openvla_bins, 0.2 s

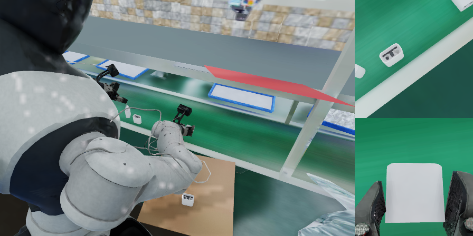R 61 55 1125, 47 -5 88, 83 35 -43, 49. L -271 -115 1045, 73 17 66, 49 55 -68, 120. Camera 821, 0 -77 -64

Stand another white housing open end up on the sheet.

134 140 114 112 118 131 77 128 128 128 128 128 128 255
